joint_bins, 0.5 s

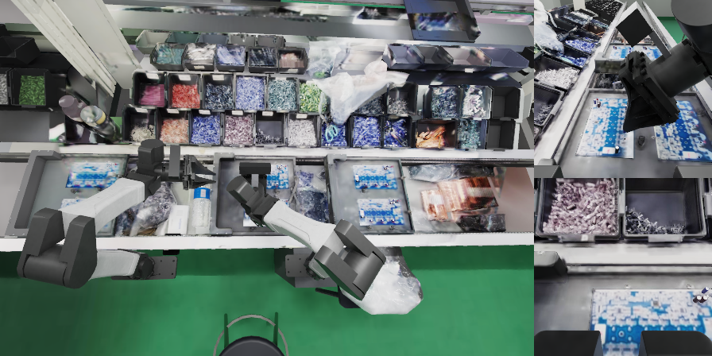R joints 50 88 41 -5 36 37, 275 -74 144, 77 0 -64, 0 -100 0, 3. L joints -12 91 39 10 70 40, 280 66 199, 5 -97 -23, -100 -6 0, 24. Camera 36 -67 956, 31 -6 -95, -1 -100 6

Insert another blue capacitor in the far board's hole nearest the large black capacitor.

128 130 125 132 128 134 0 128 128 128 128 128 128 82
